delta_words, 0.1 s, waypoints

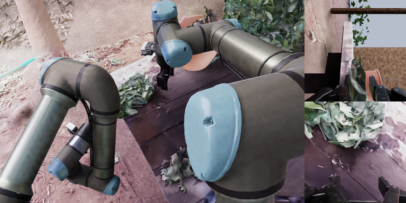R 3 737 600, 1 100 0, 38 0 93, 71. L -242 816 548, 49 0 87, 0 -100 0, 37. Camera 833, -6 82 57, 100 8 0

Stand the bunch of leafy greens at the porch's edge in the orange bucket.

R right 10 up 10 near 50 cw 3 close 16 L right 1 down 1 away 1 ccw 1 close 37
